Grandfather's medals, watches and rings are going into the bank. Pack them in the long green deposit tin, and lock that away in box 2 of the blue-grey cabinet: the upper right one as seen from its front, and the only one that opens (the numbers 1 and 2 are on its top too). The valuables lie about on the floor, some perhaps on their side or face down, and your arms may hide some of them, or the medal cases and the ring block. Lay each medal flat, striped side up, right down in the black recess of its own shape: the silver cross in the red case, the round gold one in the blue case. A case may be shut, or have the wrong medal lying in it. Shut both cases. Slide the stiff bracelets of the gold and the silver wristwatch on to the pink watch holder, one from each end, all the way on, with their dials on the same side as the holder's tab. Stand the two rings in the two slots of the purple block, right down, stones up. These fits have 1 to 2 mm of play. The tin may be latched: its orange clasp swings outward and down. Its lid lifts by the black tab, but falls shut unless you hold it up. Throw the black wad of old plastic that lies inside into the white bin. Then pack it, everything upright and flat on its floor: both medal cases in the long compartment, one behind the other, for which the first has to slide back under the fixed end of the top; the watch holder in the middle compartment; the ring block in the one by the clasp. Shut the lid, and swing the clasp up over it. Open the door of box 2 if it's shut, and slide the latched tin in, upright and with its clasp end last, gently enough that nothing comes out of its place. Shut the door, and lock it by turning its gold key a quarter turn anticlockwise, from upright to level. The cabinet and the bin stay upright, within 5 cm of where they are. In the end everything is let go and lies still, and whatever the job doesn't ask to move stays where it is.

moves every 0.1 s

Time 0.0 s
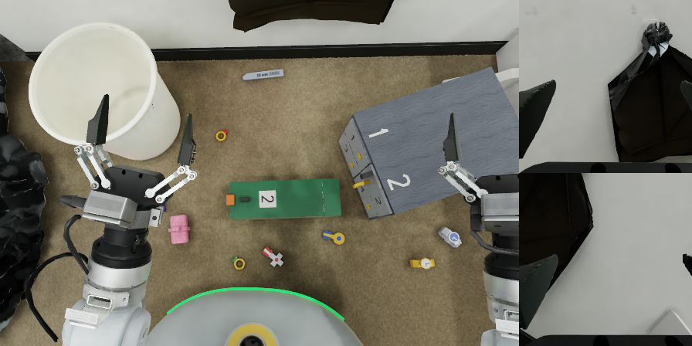C579 R564598289493483598579439495100e558597124 L463589287519473595598510484100e421598134

L493508497498500501460
L486516494496500502460
L474530488492501505460e463481489
L465541484488501506460e456475486
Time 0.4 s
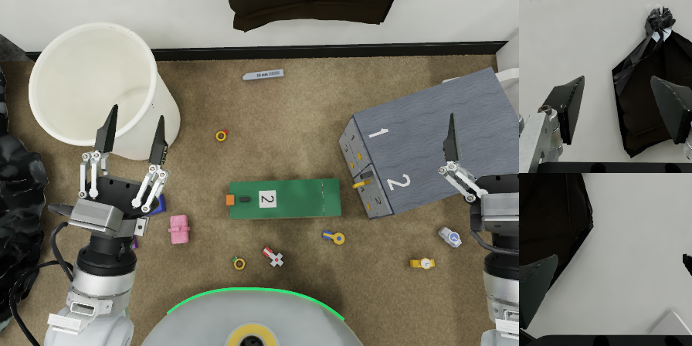C579 R564598289493483598579439495100e558597124 L456596284520481596597513482052e414594131

L460550480486501508460
L458552478486501508460
L454553478486501508471
L454552479486501508486
